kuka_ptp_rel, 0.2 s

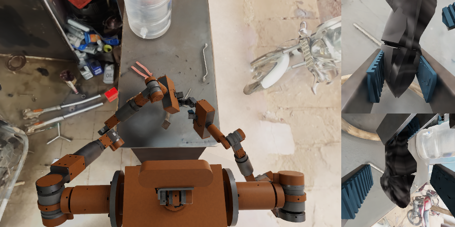R joints 109 -81 -115 -124 13 76 -65, 425 -107 167, 78 39 -49, 55 -5 83, 64. L joints -126 -104 142 -94 -31 101 13, 457 -45 142, 7 -42 -90, -99 -17 1, 29. Camera -9 14 1246, 34 -2 -94, -2 -100 1

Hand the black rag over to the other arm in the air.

R: PTP_REL {A1 -2.41, A2 1.81, A3 -2.11, A4 -0.10, A5 -3.41, A6 -6.39, A7 0.23}
R: GRIP(64.1)
L: GRIP(0.1)
